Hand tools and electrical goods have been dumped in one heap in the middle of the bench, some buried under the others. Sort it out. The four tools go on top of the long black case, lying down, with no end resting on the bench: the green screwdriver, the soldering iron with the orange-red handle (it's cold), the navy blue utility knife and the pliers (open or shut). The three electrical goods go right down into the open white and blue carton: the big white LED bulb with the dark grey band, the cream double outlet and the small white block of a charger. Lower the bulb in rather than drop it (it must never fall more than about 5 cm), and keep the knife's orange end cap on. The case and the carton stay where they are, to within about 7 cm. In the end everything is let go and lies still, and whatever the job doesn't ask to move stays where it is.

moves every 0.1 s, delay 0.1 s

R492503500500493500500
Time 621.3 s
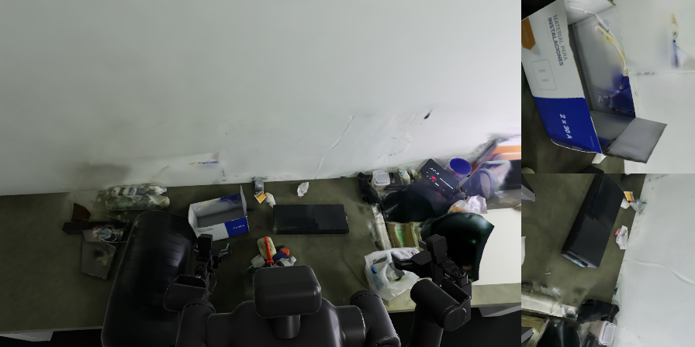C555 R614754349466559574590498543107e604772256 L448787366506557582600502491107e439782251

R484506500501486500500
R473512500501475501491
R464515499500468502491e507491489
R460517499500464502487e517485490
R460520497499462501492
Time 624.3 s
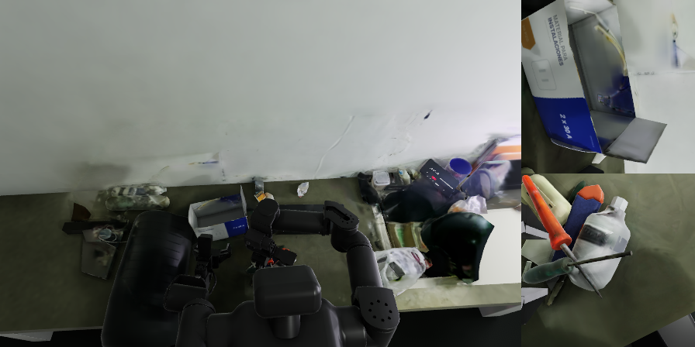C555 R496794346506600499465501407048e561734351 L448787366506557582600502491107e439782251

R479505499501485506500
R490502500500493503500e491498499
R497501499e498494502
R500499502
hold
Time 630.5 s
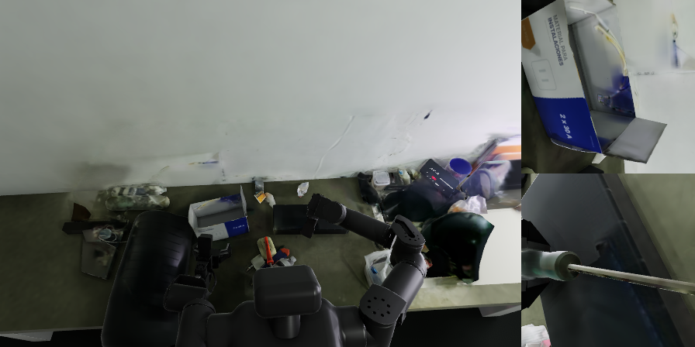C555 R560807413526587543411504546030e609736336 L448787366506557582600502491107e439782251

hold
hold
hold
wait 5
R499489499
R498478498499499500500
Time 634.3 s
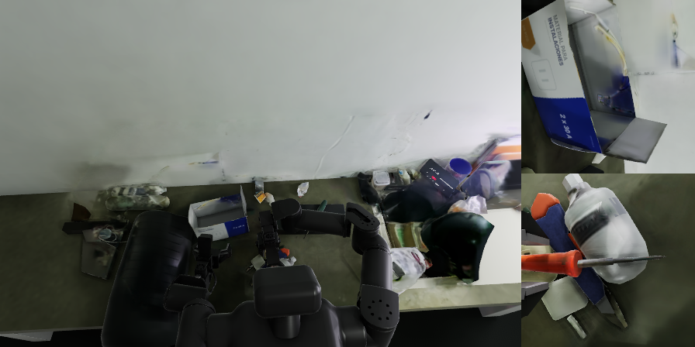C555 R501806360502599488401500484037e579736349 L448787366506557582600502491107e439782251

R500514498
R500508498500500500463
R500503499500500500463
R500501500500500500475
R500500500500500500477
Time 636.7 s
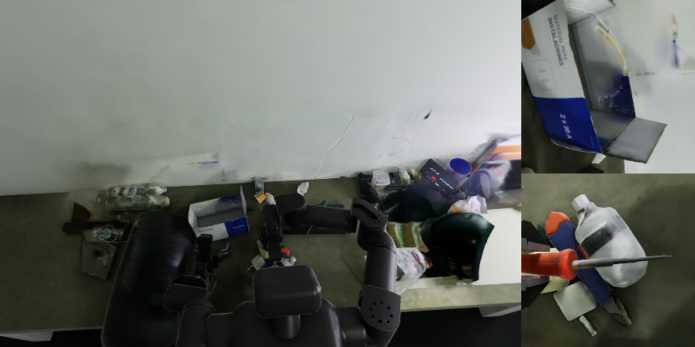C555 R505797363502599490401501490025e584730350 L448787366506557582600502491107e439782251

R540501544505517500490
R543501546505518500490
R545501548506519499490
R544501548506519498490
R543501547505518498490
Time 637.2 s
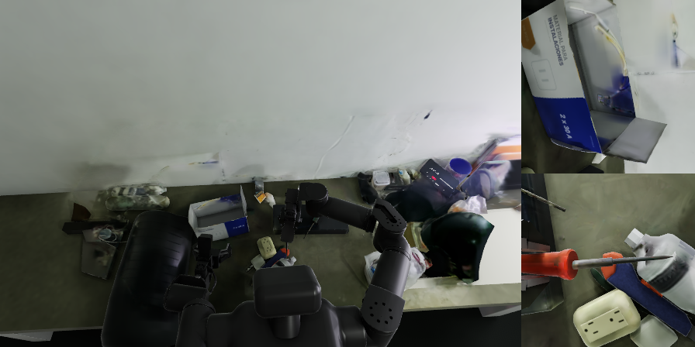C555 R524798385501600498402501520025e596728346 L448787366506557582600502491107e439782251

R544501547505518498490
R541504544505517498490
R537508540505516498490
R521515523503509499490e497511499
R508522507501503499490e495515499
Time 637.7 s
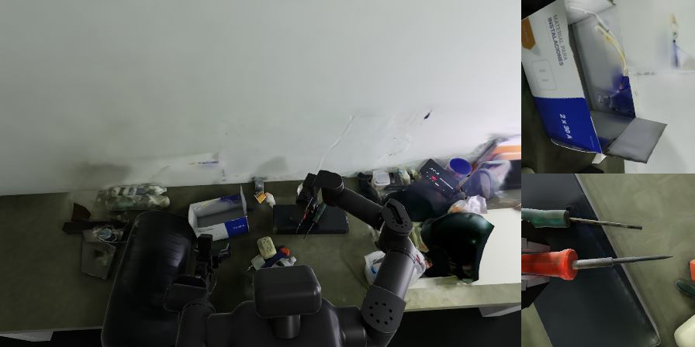C555 R543800407504600507412501547025e599727345 L448787366506557582600502491107e439782251

R499522498
R500517499
R500510500499500500514
R500505499499500500514
R500501500500500500512
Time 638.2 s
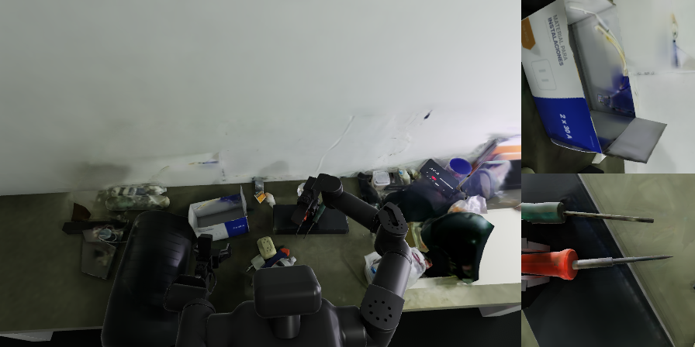C555 R543807408505600506412501548029e597731345 L448787366506557582600502491107e438782251

hold
hold
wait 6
R500493500 L505502500498507501500
R500486500 L510504501495513502500
R499475501 L514506502492522504500
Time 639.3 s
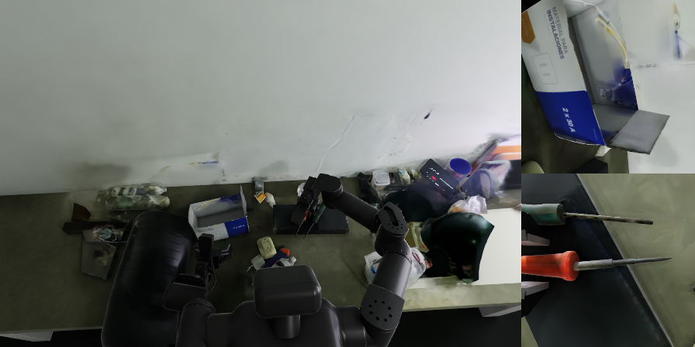C555 R544806407505600506412502548037e597731345 L450788365512559580599502484107e434781254

R499468502 L519506503490530506500
R498470502 L519508504490534509494e422464551
R498475502 L522509505491537511494e422448556
R499486501 L519510505492537513492
R499494501 L522511503493537514500
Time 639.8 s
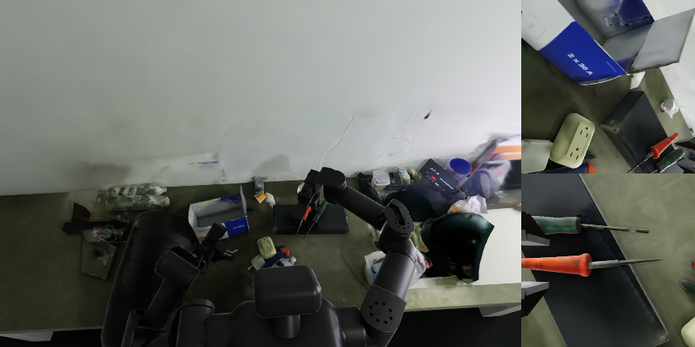C555 R543795408505600506412501548037e599727345 L462792366543574551573505432101e404767275

R499498500 L522512502495537515495
L522512503497537515500
L522511503499538516500
L522510503501538516500
L524510503504538515495
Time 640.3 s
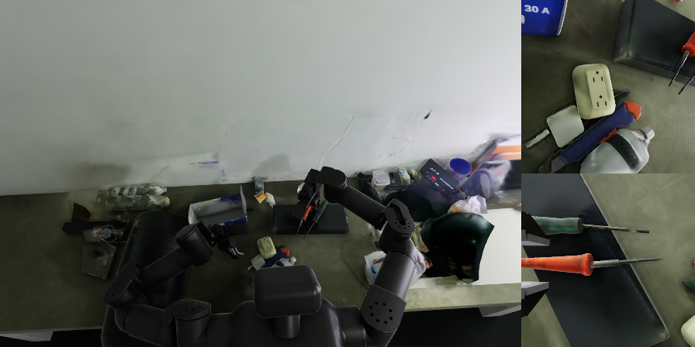C555 R543794408505600506412501548037e600727345 L473797367544589514512510401096e393745302

L524511503505537514495
L524511503506537513493
L523511504508537512500
L523511504510537510495
L523511503511537509500
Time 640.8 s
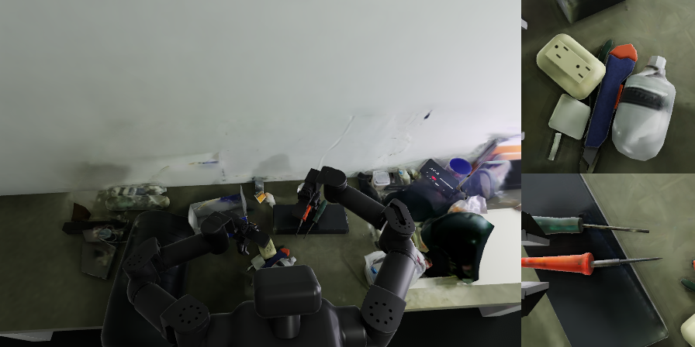C555 R543794408505600506412501548037e600726345 L486802369526596501444516418089e402741320

L521509503511534508500
L519508504511532506500
L514506503508523503500
L509505503505515502500
L505502502502507501500
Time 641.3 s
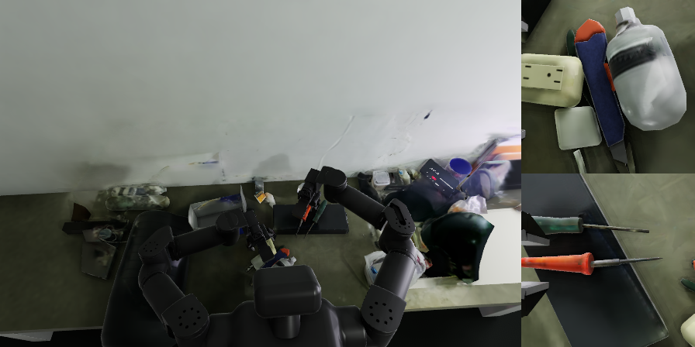C555 R543794408505600506412501548037e600726345 L495806371518598506410518462086e411739329

L502500501
hold
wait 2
L502508501500500502500
L503516502499501504500
L504526501499501504500
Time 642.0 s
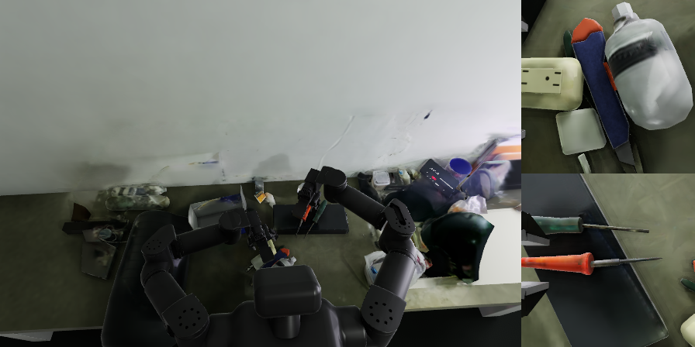C555 R543794408505600506412501548037e600726345 L496808372516599506408517465086e413739330

L504532501499500504500
L504528499
L503522499
L501516500
L501515499
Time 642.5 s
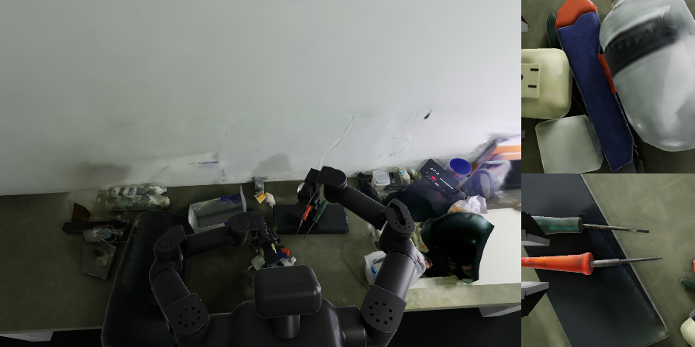C555 R543794408505600506412501548037e600726345 L498820373512599505407513465086e419743332

L501508499500501500460
L500504498499501500460
L500501500500500500460
L500501500500500500460
L500501500500500500460
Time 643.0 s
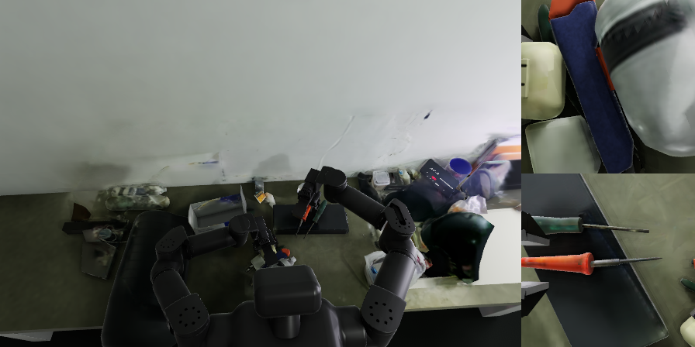C555 R543794408505600506412501548037e600726345 L498822372512599505407513466064e419744332

L500501499500500500460
L500490499
L500480499
L501463502
L500452503
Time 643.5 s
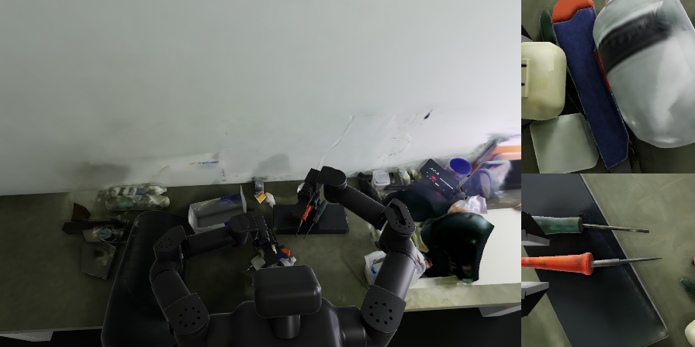C555 R543794408505600506412501548037e600726345 L498818371511599504407512466064e419743332

L501455504
L501463504
L500480502
L500491502
L499498500
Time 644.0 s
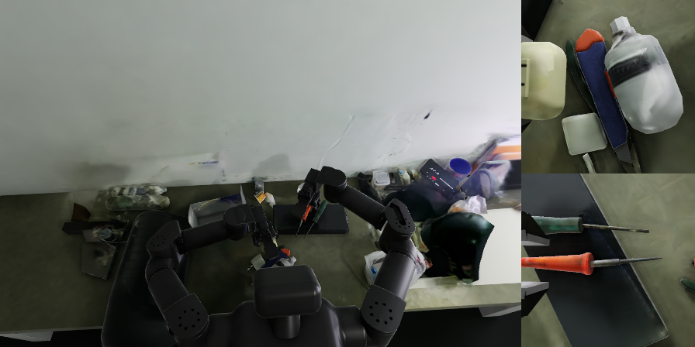C555 R543794408505600506412501548037e600726345 L499802372512599505407513466064e416738333

L499499500
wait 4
L499488501
L499477501
L492460504
L484450506499501500490
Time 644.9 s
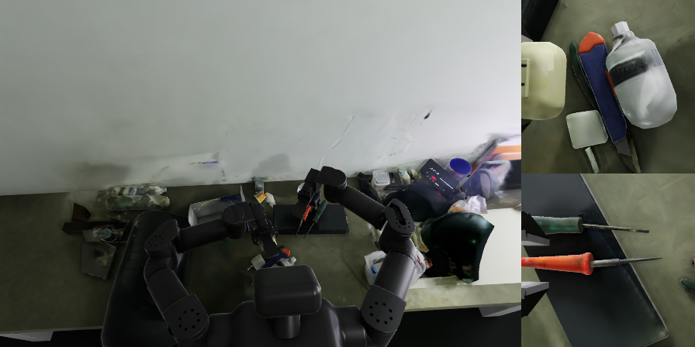C555 R543794408505600506412501548037e600726345 L498795372511599504407512466064e415735333

L470446511499502501490
L461448513499503502490
L454452518499503502490
L454455521499503502490e483465494
L453468533499502503490e493468500
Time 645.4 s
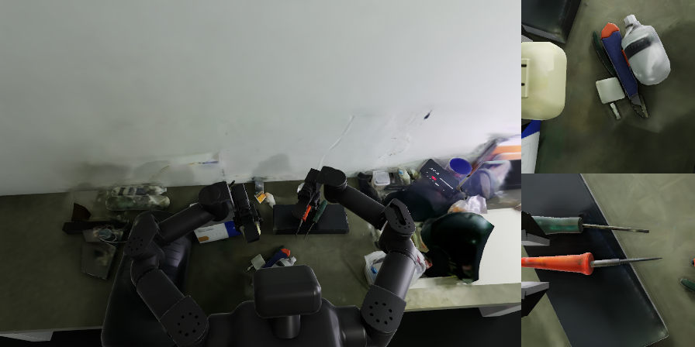C555 R543794408505600506412501548037e600726345 L480771376509600499405508471064e408724331

L452478544499502504490
L460500551497502504490
L469515555497502503490
L479535545497501502490e539500524
L483547534498500502490e539504520
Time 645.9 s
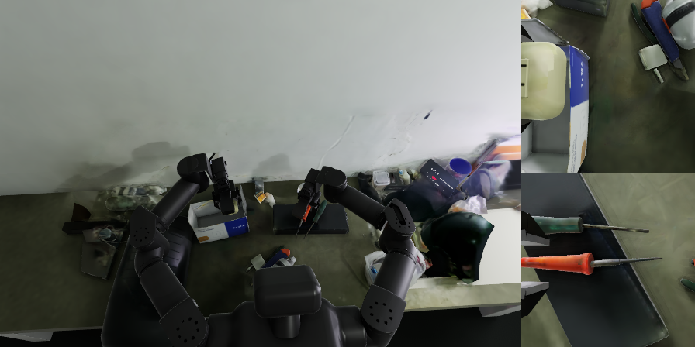C555 R543794408505600506412501548037e600726345 L461768398504600495403503477064e414717337

L488554517499500503490
L495557505
L499560498
L500559498
L500558497
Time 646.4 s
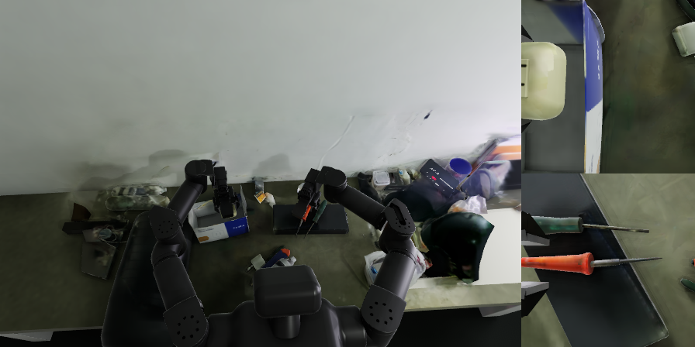C555 R543794408505600506412501548037e600726345 L457794405502600495403501477064e426724342

L500557497
L500546497
L500534497
L499524498
L499519498
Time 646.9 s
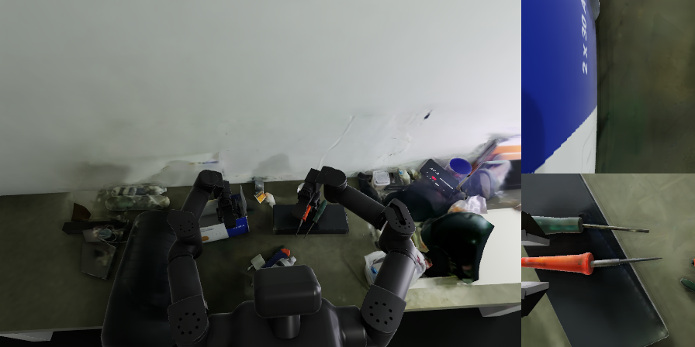C555 R543794408505600506412501548037e600726345 L457817405503600494403501477064e438732344

L498510498499501500514e523503502
L499504499499501501511
L507501499499498497509
L503501499e499500500
Le496500500
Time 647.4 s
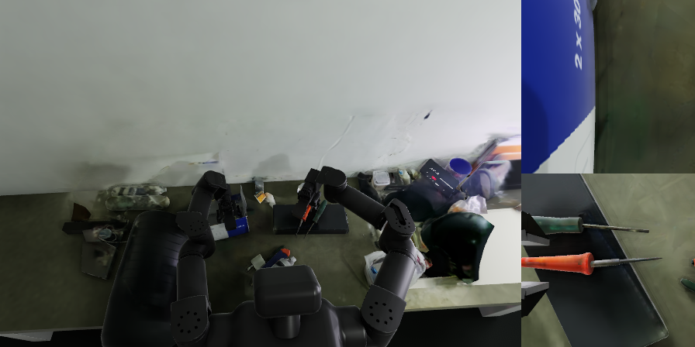C555 R543794408505600506412501548037e600726345 L457820404503600494403501477073e446733345

L497501499
hold
hold
hold
hold
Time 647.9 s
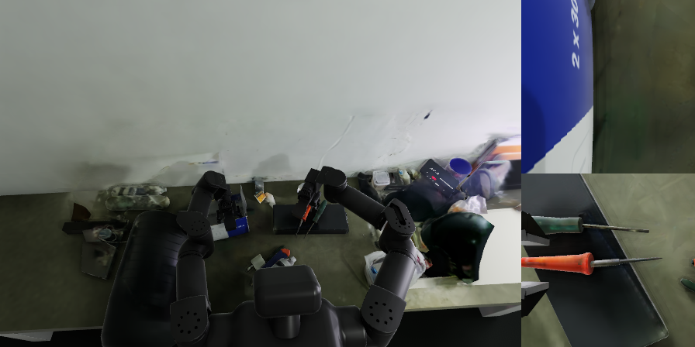C555 R543794408505600506412501548037e600726345 L457820404502600493403501477073e446733345

hold
hold
L500488501
L500477501
L500457501
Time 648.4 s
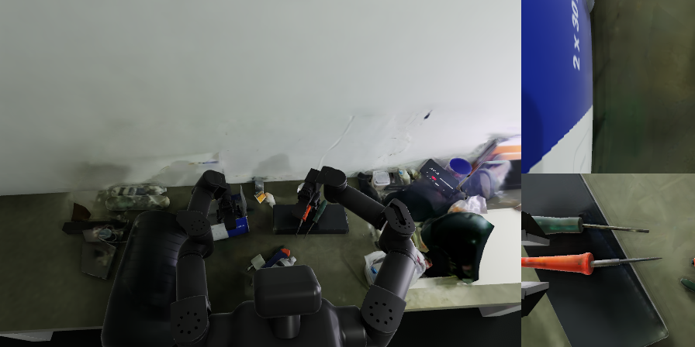C555 R543794408505600506412501548037e600726345 L457817404502600492403500477073e447732345

L499444500e433494488
L502433502503499500500e413493484
L490425504504499505500e383491481
L490413500505502505500e359478480
L496402494505505503500e350461479
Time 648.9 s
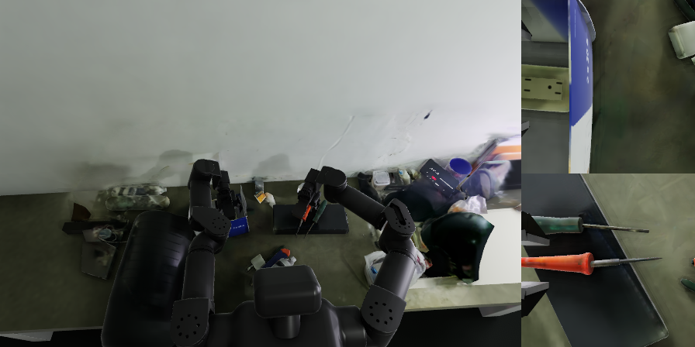C555 R543794408505600506412501548037e600726345 L458797403503599489403500476073e458728347

L502407471506512503500e331453471
L506402447506520506500e318445465
L517400422506529509508e311439461
L541400400507539506508e305442456
L568423378507552507508e309460457
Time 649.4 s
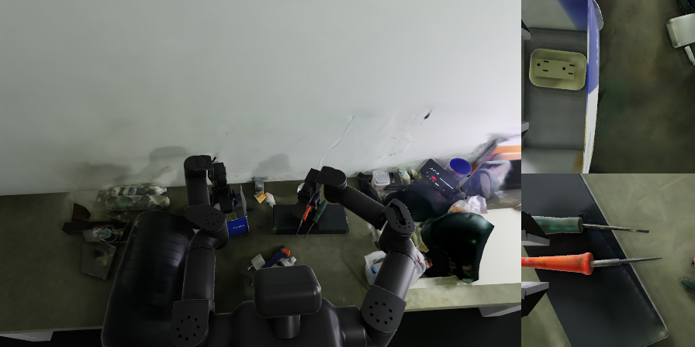C555 R543794408505600506412501548037e600726345 L451786403496599487404492472077e459720348

L594445360508564509500e317480459
L619468351511574510505e332501465
L638486344514584512500e351522473
L638487353517584512500e356533475
L655500349521595513500e378551485
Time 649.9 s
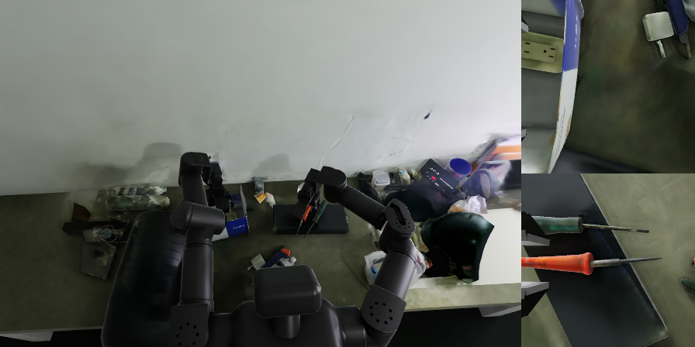C555 R543794408505600506412501548037e600726345 L449782393496597476407488467085e454697347

L654497363524598512500e385562488
L668507367528609511500e411582500
L678516375532615509500e441600510
L683524384536616505500e473616519
L680527399539609500506e502624522
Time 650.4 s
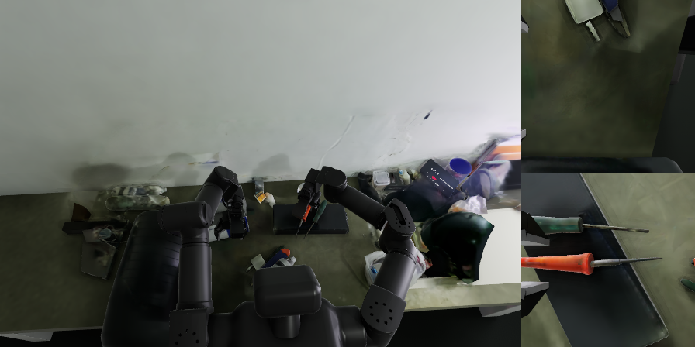C555 R543794408505600506412501548037e600726345 L463790366479591464403476495085e446688343

L674531411541599494506e532621518
L658525429544584487505e548599511
L633520451549569486500e563567503
L606515472552551487500e567526501
L580517485552532493500e570485505
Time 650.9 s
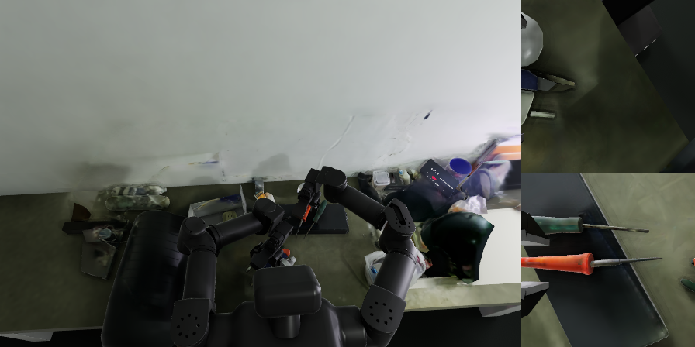C555 R543794408505600506412501548037e600726345 L497797343473594478424493565091e440724346

L557522489550516502500e571444513
L541526495552511510500e571425520
L539527495552511511500e571423520
L539527495552511511500e571423520
L539526495552511511500e571423520
L539526496552511511500e571423520
L539526496552511511500e571423520
L539526496552511511500e571423520
L539526496552511511500e571423520
L539526496552511511500e571422520
L539526496552511511500e571422521
L540526496552511511500e571422521
L540526496552511511500e571422521
L540526496552511511500e571422521
L540526496552511511500e571422521
L540526496552511511500e571422521
L540526496552511511500e571422521
L540526496552511511500e571422521
L540526496552511511500e571422521
L540526496552511511500e571422521
L540526496552511511500e571422521
L540526496552511511500e571422521
L540526496552511511500e571422521
L498493507500496499500
L496486515500491499500
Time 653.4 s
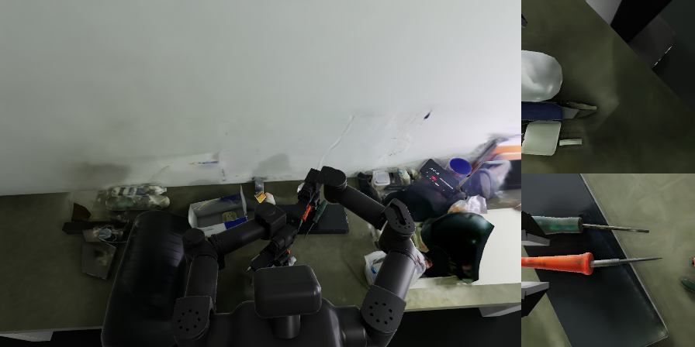C555 R543794408505600506412501548037e600726345 L504795341484597481430503571091e440738343

L494474528500484498500e485462508
L492467536501480498500e482451508
L487463545503478499500
L488464543501478498500
L488466544501477498500e487458500
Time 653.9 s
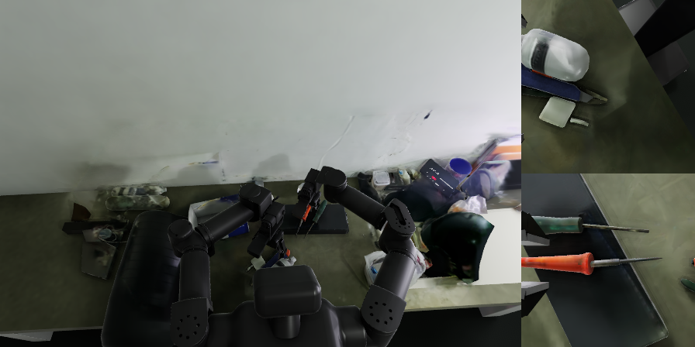C555 R543794408505600506412501548037e600726345 L500781355495597477412507547091e432722344

L488468546502477498500e491454499
L484470550503478500500
L484473550502478499500
L485477551502478498500e502476499
L485480552502478498500e506476500
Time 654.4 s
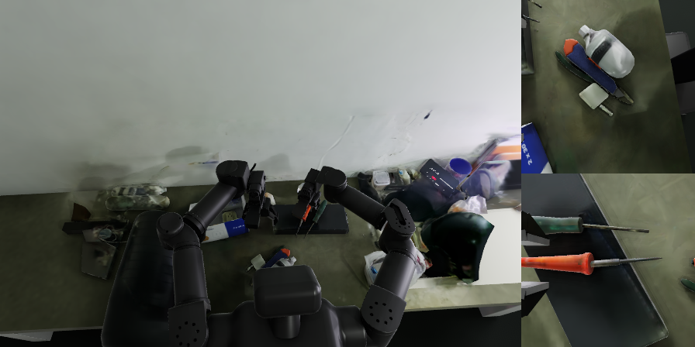C555 R543794408505600506412501548037e600726345 L493766378508597479401510510091e428708344

L483483553503478500500
L484485552503478499500
L486486550502480499500
L487487548502481498500e525503507
L492491536502485498500e524503506
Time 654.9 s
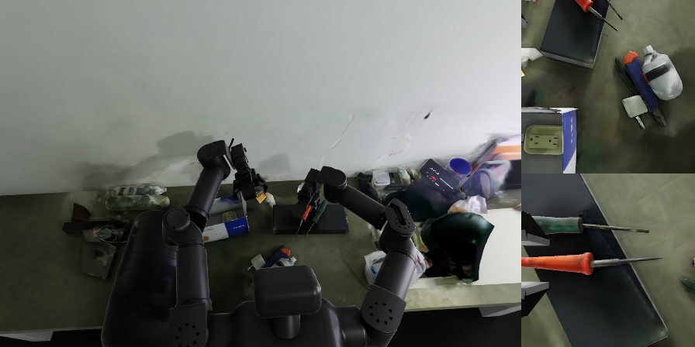C555 R543794408505600506412501548037e600726345 L485758403517598487404513474091e433704345

L490494527502490501500
L498497513500495500500
L502500504
L501500501
hold
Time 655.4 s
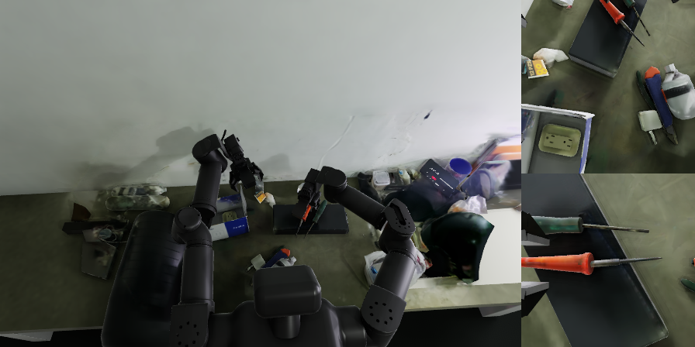C555 R543794408505600506412501548037e600726345 L482756411519598491408514463091e439705347

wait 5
Le500500500
L498500501500499500500e500499500
L495501503500498500500e499499500
L491501505500496500500e499498500
L487501506500495500500e498497499
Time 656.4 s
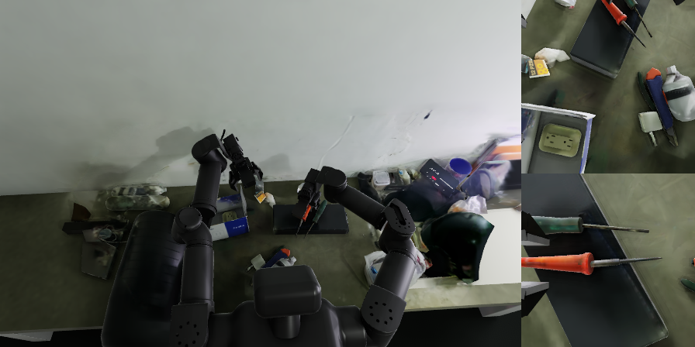C555 R543794408505600506412501548037e600726345 L481756412519598491409514461091e440705347

L484500508500494500500e499497499
L482499510500493500500e500497500
L479499511500492501500e499496499
L477499512501491501500e498495499
L475497513502491501500e497494499
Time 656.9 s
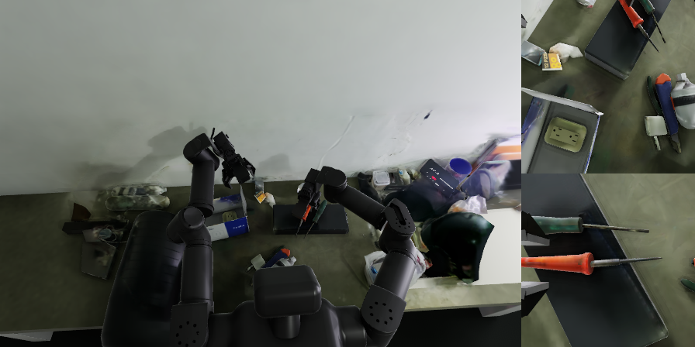C555 R543794408505600506412501548037e600726345 L474755416522597493415516451091e439704347

L474494514503491502500e498494499
L473491515504491502500e499495499
L475487516505491501500e501496499
L475485517506492502500e503497500
L477483517506493502500e504500501
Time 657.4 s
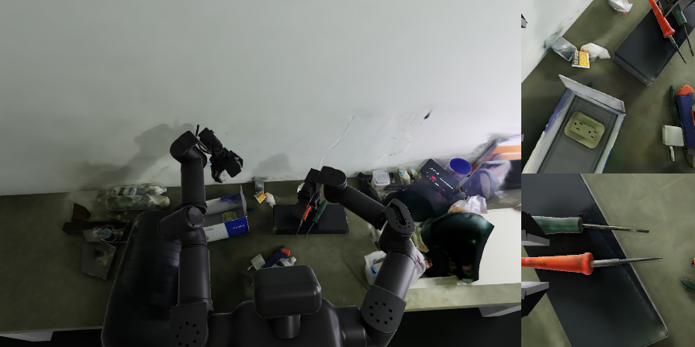C555 R543794408505600506412501548037e600726345 L463751423522597503423519439091e438700346

L479482516507494502500e504501501
L484483514507495502500e503498500
L486481512507497503500e503498500
L491479511507499503500e505503501
L497480510507500502500e505506502
